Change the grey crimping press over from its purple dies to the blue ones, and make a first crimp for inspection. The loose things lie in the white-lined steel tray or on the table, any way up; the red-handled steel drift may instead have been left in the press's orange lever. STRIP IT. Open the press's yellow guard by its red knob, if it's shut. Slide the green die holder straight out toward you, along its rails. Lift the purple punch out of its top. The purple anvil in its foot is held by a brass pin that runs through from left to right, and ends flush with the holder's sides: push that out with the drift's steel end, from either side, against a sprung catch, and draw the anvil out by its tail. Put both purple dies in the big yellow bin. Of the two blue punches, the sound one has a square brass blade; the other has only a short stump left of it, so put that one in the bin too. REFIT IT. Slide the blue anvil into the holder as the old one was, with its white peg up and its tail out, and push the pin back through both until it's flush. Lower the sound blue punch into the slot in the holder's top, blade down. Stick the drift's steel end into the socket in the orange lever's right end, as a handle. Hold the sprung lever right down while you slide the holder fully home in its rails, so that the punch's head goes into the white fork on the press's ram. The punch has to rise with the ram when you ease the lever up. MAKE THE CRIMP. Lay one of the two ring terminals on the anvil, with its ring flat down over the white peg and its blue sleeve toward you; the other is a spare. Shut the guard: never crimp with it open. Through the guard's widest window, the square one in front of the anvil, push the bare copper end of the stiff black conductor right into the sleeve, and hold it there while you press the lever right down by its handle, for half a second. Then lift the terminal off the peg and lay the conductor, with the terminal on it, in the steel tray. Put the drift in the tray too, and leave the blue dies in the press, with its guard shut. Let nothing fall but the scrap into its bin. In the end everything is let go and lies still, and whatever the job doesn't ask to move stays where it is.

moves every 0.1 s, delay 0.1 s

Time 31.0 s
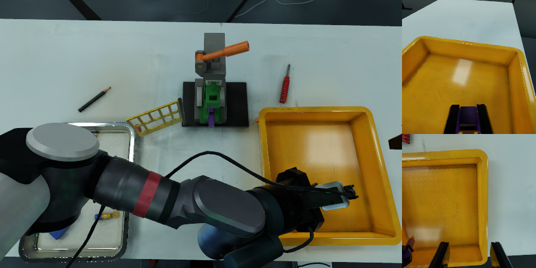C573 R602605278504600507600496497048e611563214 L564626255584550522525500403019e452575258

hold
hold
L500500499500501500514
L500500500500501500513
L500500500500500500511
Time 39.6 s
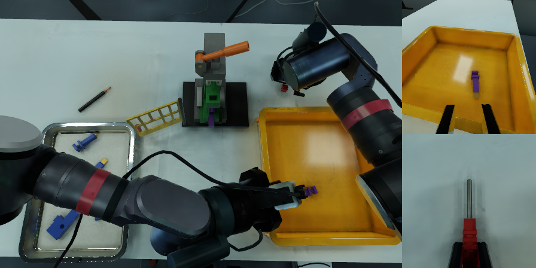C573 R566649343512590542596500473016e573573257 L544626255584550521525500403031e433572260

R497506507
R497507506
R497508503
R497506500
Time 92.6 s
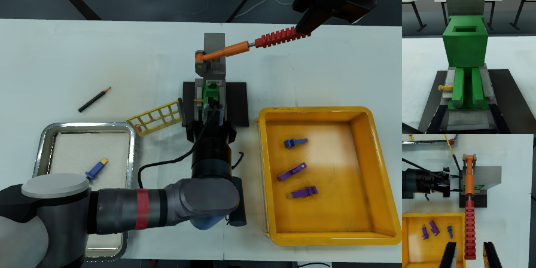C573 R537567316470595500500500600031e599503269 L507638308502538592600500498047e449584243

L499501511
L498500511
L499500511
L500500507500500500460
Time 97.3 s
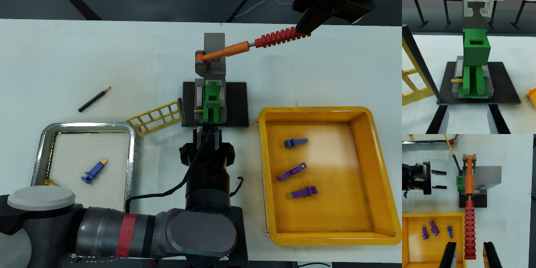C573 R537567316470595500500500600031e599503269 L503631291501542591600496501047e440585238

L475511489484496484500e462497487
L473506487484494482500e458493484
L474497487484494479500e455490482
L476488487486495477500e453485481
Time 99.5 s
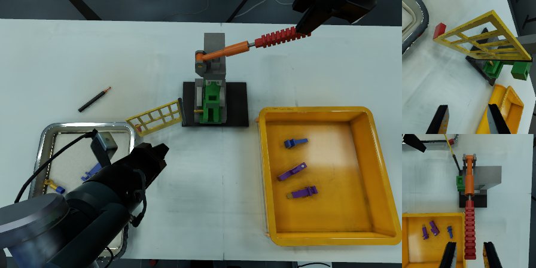C573 R537567316470595500500500600031e599503269 L473622274531576557554437556047e395565214

L433540471472460494500e490483471
L429535465472456494500e490479470
L428529460473453495500e490476470
L431521457476453496500e492474473
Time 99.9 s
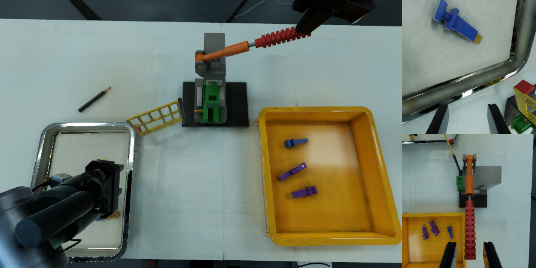C573 R537567316470595500500500600031e599503269 L447637261512593534500466594047e391557203

L435514456479454498500e492473475
L442507459482457499500e494474478
L451501464485461500500e495476482
L460498470488468501500e496479486
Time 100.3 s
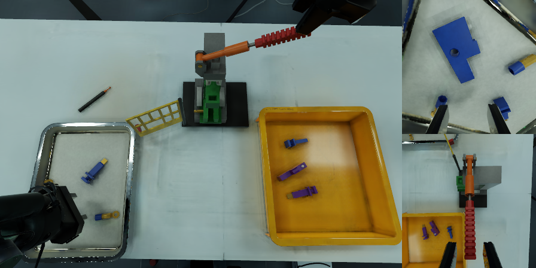C573 R537567316470595500500500600031e599503269 L423641244502599510440494579047e388548194

L470497477492477501500e497483490
L482498487496486501500e498489494
L492499495498494501500e499496498
L497500499
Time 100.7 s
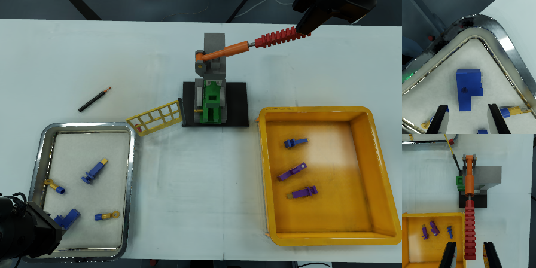C573 R537567316470595500500500600031e599503269 L413640237500600500419500559047e387542190

hold
hold
hold
L499506501
L499512501
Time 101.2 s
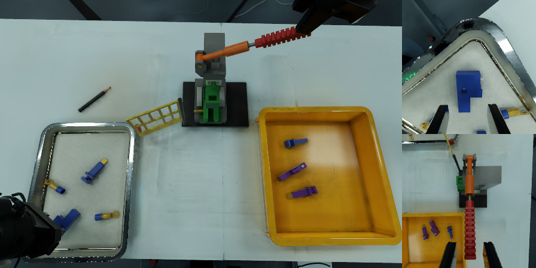C573 R537567316470595500500500600031e599503269 L413641236500600499419500558047e388542190

L501511501
L501511501
L501513501
L501511500
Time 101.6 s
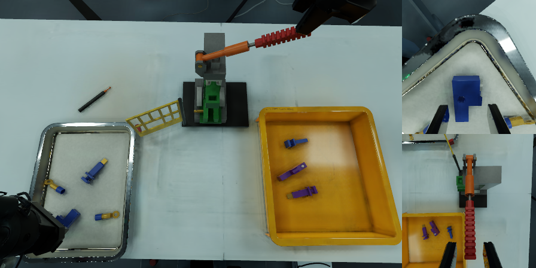C573 R537567316470595500500500600031e599503269 L412645237499600499419500558047e389545190

L501510500
L500512500
L501511500
L501509501
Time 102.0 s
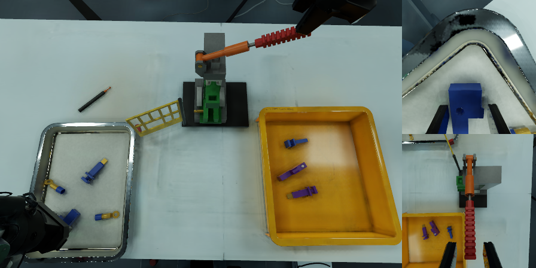C573 R537567316470595500500500600031e599503269 L412650237499600499419500558047e390548191

L501505501500501500460
L501502500500501500460
L501501500500501500461
L501501500500501500461
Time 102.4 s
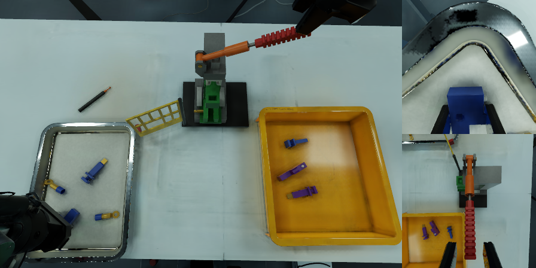C573 R537567316470595500500500600031e599503269 L412651237499600499419500558039e390549191

L501501500500500500461
L501495500
L501489500
L500489500
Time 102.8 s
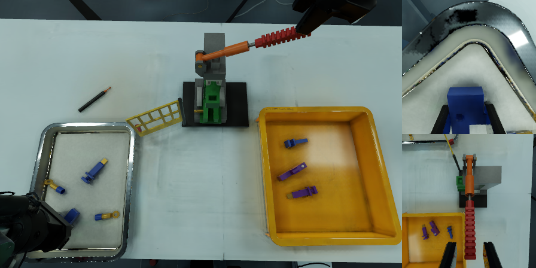C573 R537567316470595500500500600031e599503269 L412650237499600499419500558039e390549191

L500489499
L500487499
L500489500
L500489500
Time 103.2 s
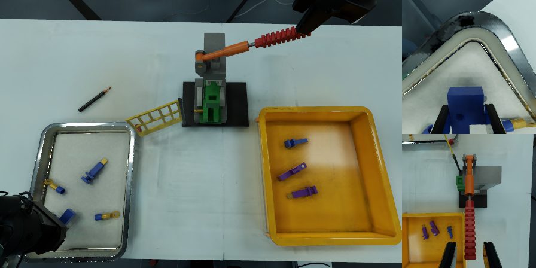C573 R537567316470595500500500600031e599503269 L412645237499600499419500558039e389545191

L500486499
L500489499
L500495499
hold
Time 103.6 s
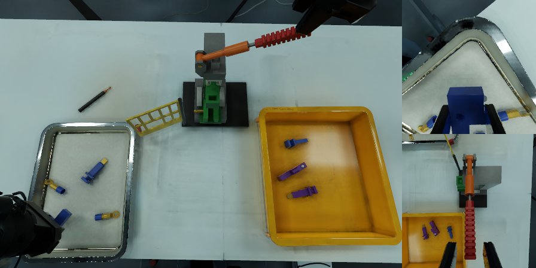C573 R537567316470595500500500600031e599503269 L412641237499600499419500559039e387542190

hold
hold
L500500503502501500490e500499500
L500500514506503500490e501501499
L502499528512506500490e502504499
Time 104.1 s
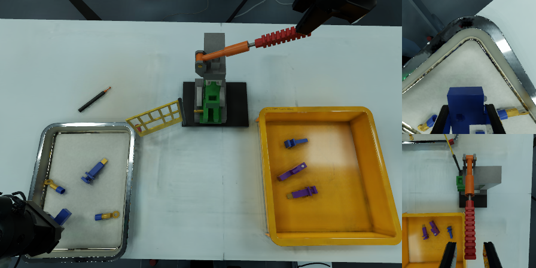C573 R537567316470595500500500600031e599503269 L412641238499600501420499559039e387542190

L504497543518508500490e503507499
L506493554523511501490e504510499
L509487562526513502490e506512499
L513479566529516502490e506513499
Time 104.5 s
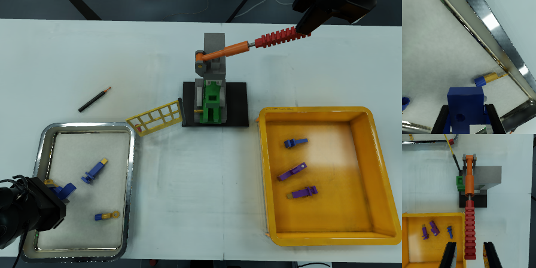C573 R537567316470595500500500600031e599503269 L414639256500596529429480567039e389545190

L518471568532518503490e507514499
L523463565533520504490e508515499
L530456560534522505490e509516500
L534451552534523507490e509516500
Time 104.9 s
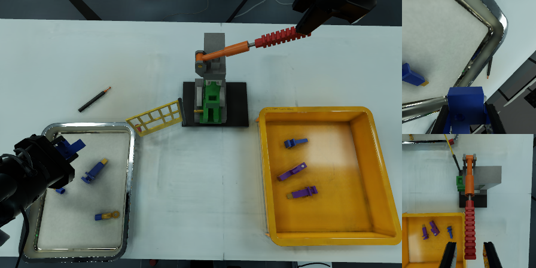C573 R537567316470595500500500600031e599503269 L422625283510573567450445567039e391550189

L539449541533524509490e509516501
L543449530531524509490e509515501
L545453519529524510490e509515502
L544458511527523510490e509514502
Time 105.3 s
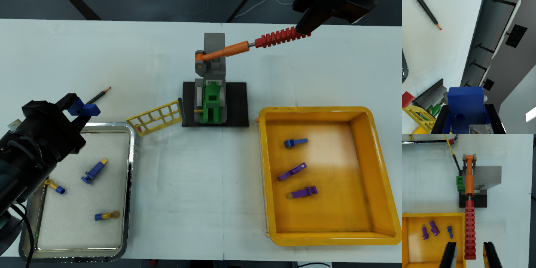C573 R537567316470595500500500600031e599503269 L439604299531539587481413545039e395556190

L542465503524522510490e509513502
L537471498521519510490e508511503
L532478495518516509490e507510502
L526484494514513508490e506508502
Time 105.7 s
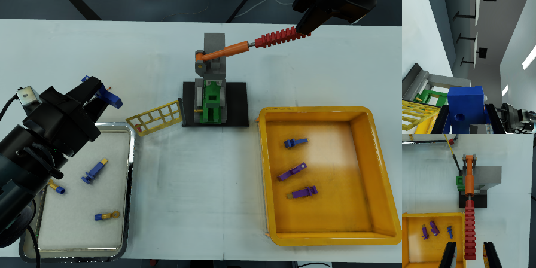C573 R537567316470595500500500600031e599503269 L455591299553516583504401516039e398561190

L519490494510510506490e505506502
L511494496506506503490e503504501
L505497499503502501490e502502501
hold
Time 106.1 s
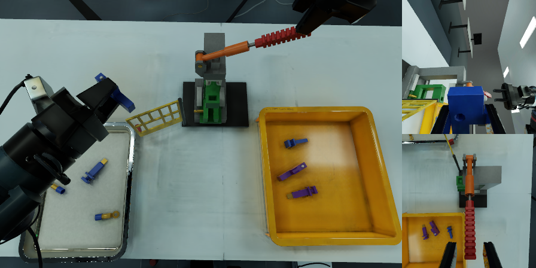C573 R537567316470595500500500600031e599503269 L462587297562511578513401503039e400563191

hold
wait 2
R498501500e499500501
R493502498500499502500e499502501
R484504496500497505500e498504502
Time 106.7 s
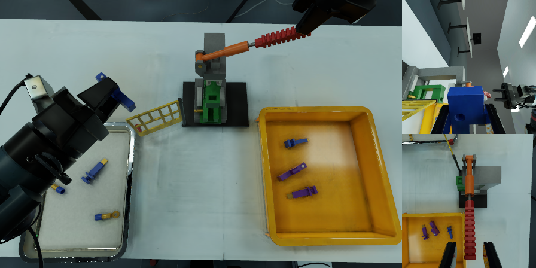C573 R536567316470595500500500600031e599503269 L462587297562510578513401502039e400563191

R475505493499494508500e497506504
R468506490499493510500e496507505
R462506488500493513500e496509505
R457506485500493515500e496511505
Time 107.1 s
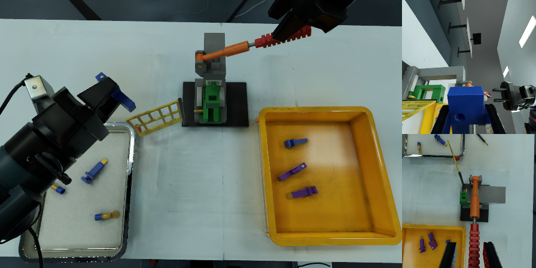C573 R526569314458591498493499600031e598505271 L462587297562510578513401502039e400563191

R454505483500493517500e495513506
R450502481500493518500e494514506
R449500479499494520500e494516507
R448496478499495521500e494517506
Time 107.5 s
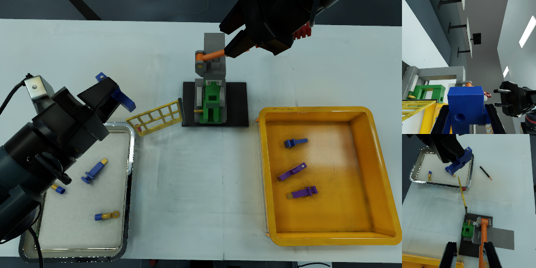C573 R506570307437577493484495599031e596510273 L462587297562510578513401502039e400563191

R449494478499498521500e494519506
R450490479499500522500e493520505
R454489480498502522500e493521505
R458488484498504521500e493522504
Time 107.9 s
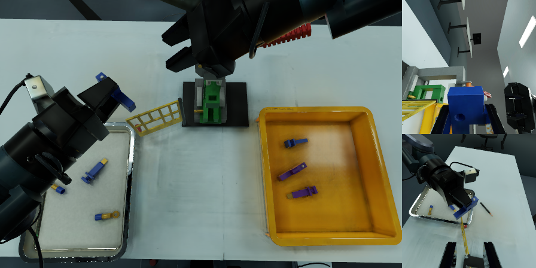C573 R486566300416554492485491598031e594518275 L462587297562510578513401502039e400563191

R462487486498507520500e492524503
R467487490497509518500e493524502
R472490493496511516500e492525501
R477493497495513514500e492525500
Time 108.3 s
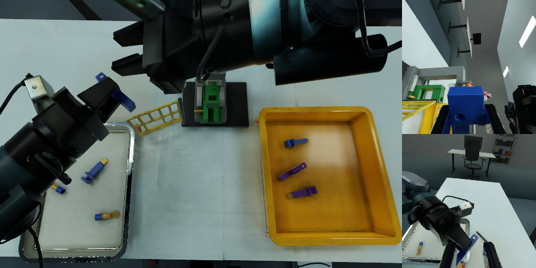C573 R471560296404529502499490600031e591527276 L462587297562510578513401502039e400563191

R483497498495514511500e493524499
R488501499495515508500e493524498
R492508500492515505500e493525496
R496513500492515502500e493525495
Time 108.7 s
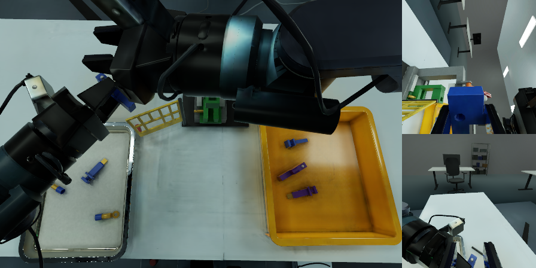C573 R465560297404516522522498598031e588536275 L462587297562510578513401502039e400563191

R499516499492515499500e493524495
R502520496492514497500e493523494
R504522494492512496500e493521493
R506524492492511494500e494520493
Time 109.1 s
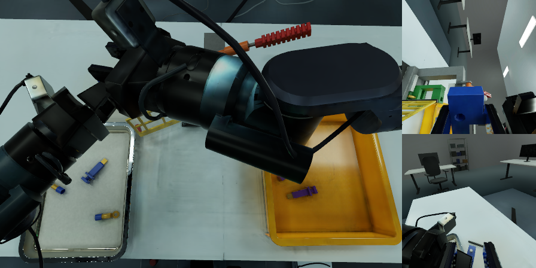C573 R466567297411521541543507590031e585546273 L462587297562510578513401502039e400563191

R507524490492509492500e494519493
R507524487492507492500e494517493
R508522486493506492500e495516493
R508521485494505492500e495514493
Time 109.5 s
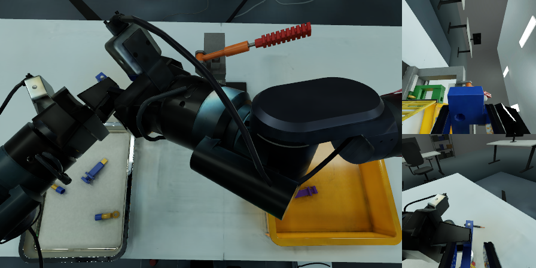C573 R469577294420536549555510583031e583553270 L462587297562510578513401502039e400563191

R507518486494504493500e496512494
R507515487495502494500e496510495
R505512489496501495500e497508495
R504508492497501496500e497506497
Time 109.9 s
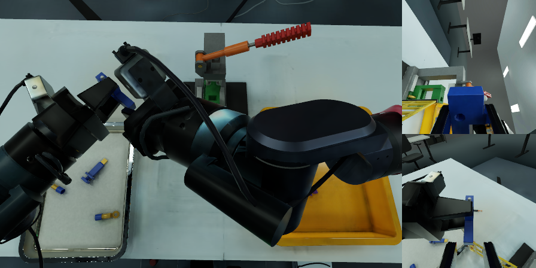C573 R473585289427547550561510579031e582557268 L462587297562510578513401502039e400563191

R501504494498501498500e497504498
R499501497e498502499
R499500498
hold
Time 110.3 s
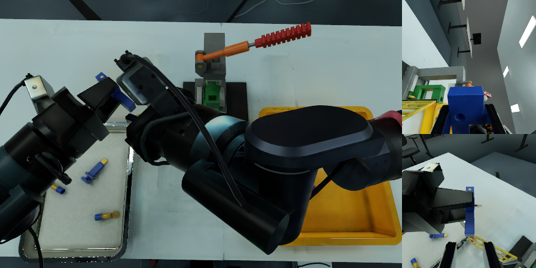C573 R474586287429551550562510578031e581559267 L462587297562510578513401502039e400563191

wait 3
R497501501
R495503503
R494504504
R495503504
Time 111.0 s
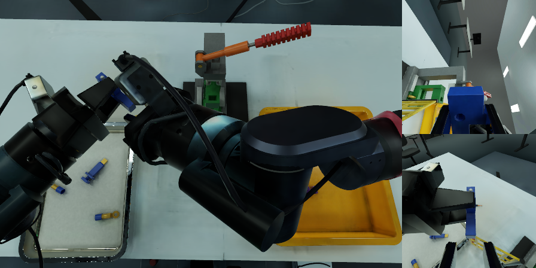C573 R473587288429551550562510578031e580559267 L462587297562510578513401502039e400563191

R495503504
R497502503
R497502502
R496502502
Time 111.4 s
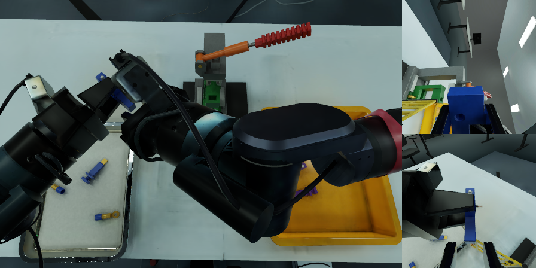C573 R471588289429551550562510578031e579559268 L462587297562510578513401502039e400563191

R496502502
R497502502
R497502503500501500500
R497501502
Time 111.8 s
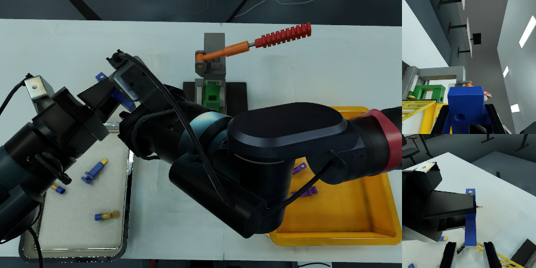C573 R470589290429551550562510578031e578560268 L462587297562510578513401502039e400563191

R498501502
R498501503
R498501502
R498500502
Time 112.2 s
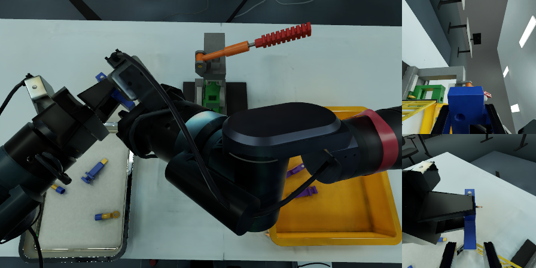C573 R469590290430551550563511577031e577560268 L462587297562510578513401502039e400563191

R498501502
R498501502
R497501502
R497501502
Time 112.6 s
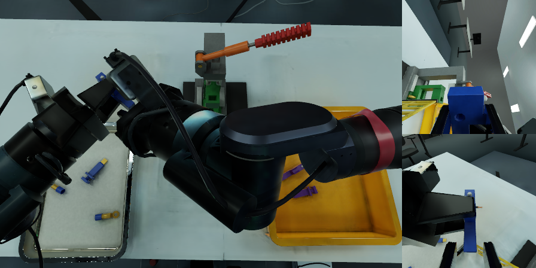C573 R469590291430551550563511577031e577561268 L462587297562510578513401502039e400563191

R497500502
R498500502
R498501502
R499501501501500500469
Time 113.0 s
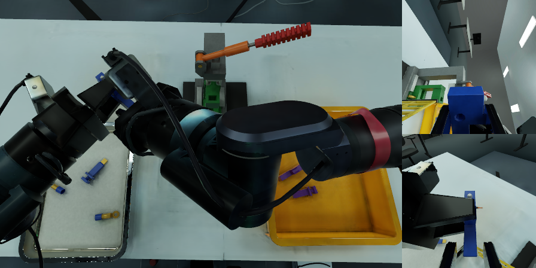C573 R468591291430551550563511577031e576561268 L462587297562510578513401502039e400563191

R499500500501500500469
R499500500500499500481
R500501500500499500487
R500500500500500500487
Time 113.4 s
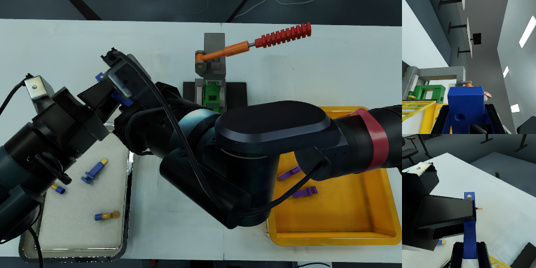C573 R467591292430550550563510577014e576561268 L462587297562510578513401502039e400563191

R500500500500500500487
hold
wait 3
L500500500500500500514
L500500500500500500509
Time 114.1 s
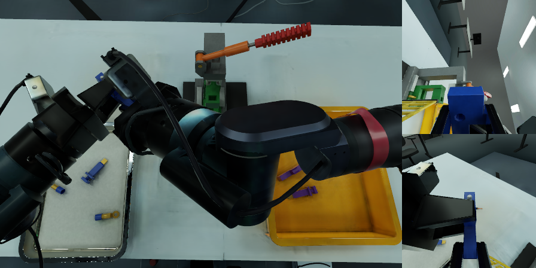C573 R467591292430550550562510577014e576561268 L462587297562510578513401503039e400563191

L500500500500500500508
hold
hold
hold
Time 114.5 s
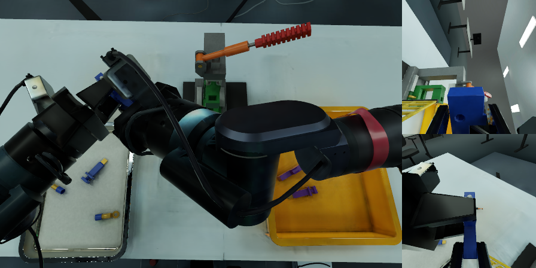C573 R467591291429550550562510578014e576561268 L462587297562510578513401503047e400563191

hold
L498499498
L496499495
L494500494
L495500495
L495500495
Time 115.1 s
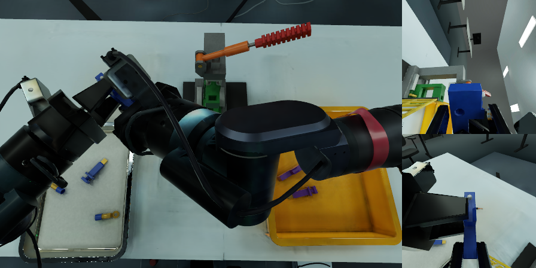C573 R467591291429550550562510578014e576561268 L461587296562510578513401502047e400562189

L496500495
L496500496
L496500496
L496500497
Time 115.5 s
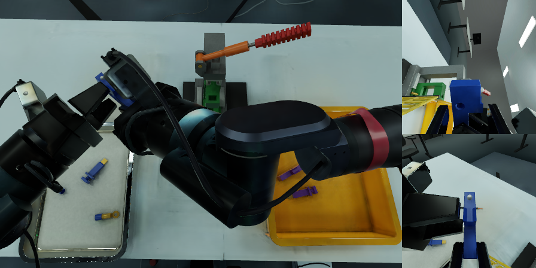C573 R467591291429550550562510578014e576561268 L460586294562510578513401502047e401561187

L497500497
L498500497
L498500497
L497500498
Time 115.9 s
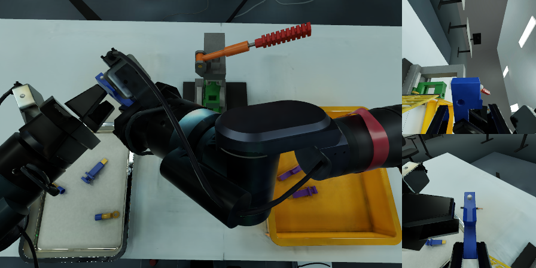C573 R467591291429550550562510578014e576561268 L459586293562510578513401502047e401561186

L497500498
L498500498
L498501498
L498500497
